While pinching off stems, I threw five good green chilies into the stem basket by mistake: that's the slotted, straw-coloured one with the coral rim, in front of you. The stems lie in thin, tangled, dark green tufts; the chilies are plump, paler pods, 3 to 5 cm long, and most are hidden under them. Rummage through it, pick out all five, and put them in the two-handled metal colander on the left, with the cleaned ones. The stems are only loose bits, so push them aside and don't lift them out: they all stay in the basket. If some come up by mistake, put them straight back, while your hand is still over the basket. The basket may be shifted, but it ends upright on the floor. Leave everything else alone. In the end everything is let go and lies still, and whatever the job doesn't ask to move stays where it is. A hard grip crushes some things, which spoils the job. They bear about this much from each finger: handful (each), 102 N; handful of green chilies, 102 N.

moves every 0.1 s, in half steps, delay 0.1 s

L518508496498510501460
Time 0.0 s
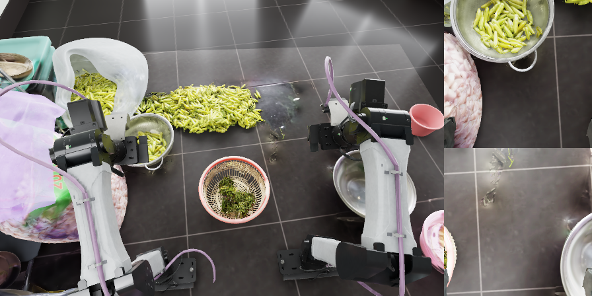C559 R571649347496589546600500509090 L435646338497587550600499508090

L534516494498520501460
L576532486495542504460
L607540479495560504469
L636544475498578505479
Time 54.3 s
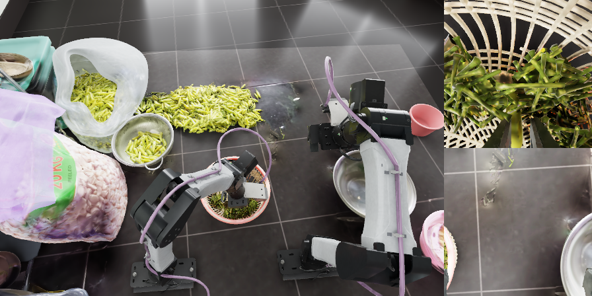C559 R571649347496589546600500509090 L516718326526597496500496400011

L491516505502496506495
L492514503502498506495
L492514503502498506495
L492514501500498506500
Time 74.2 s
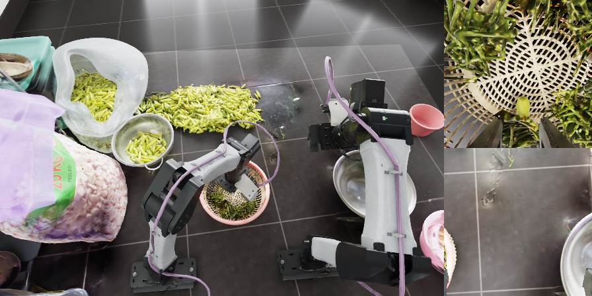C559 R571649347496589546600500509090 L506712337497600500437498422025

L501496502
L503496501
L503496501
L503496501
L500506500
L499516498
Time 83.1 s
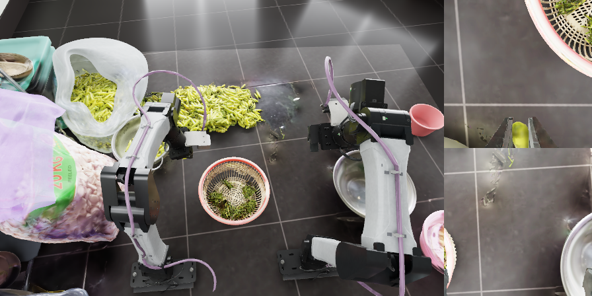C559 R571649347496589546600500509090 L468688358526596504516500401010

L361502564494456502500
L363500563494456502500
L368516559494452500500
L371532556494448500500
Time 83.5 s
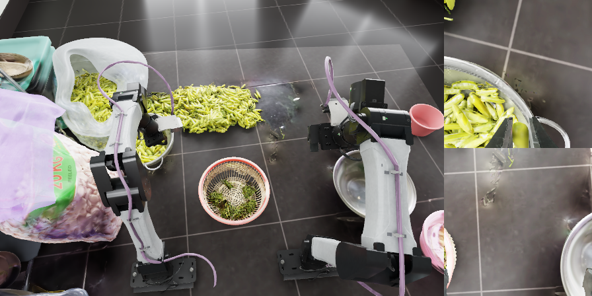C559 R571649347496589546600500509090 L444688373523597511539501408010

L394564542491446499500
L415584534491448499500
L445592526494454500500
L462590524498460501500
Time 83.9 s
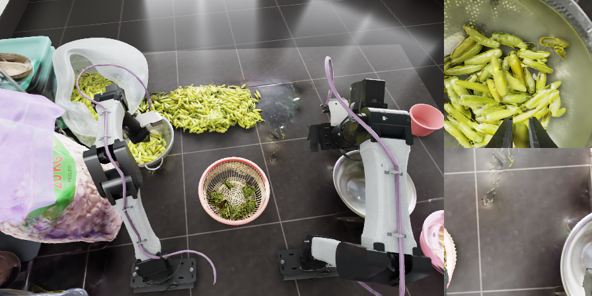C559 R571649347496589546600500509090 L426697380520597513561498421010

L476580517500468500500
L479570514502472499500
L481552511503478501500
L484538508503482501500
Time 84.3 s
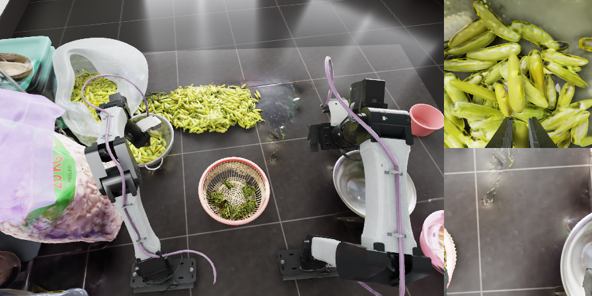C559 R571649347496589546600500509090 L424709382518597514572497430010

L487524505501488502514
L491518499500492500514
L494516496497494499509
L495516493497496499500
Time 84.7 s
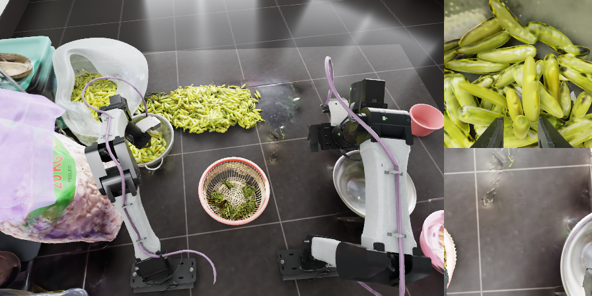C559 R571649347496589546600500509090 L422710384516597517574499433023

L495516491495496498500
L495516491495496498500
L497516491495496498500
L500510494
